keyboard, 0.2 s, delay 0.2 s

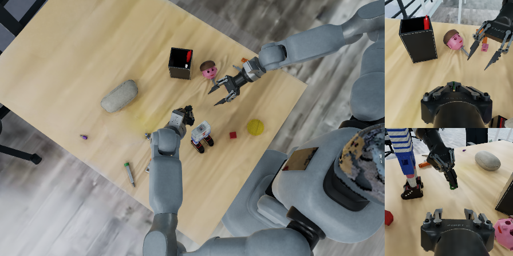R 66 1307 424, -73 59 -35, -43 0 90, 53. L -26 1308 391, 27 71 65, 92 1 -39, 5. Camera 1356, -1 97 22, 100 1 0

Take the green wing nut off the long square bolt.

L> f1 x5
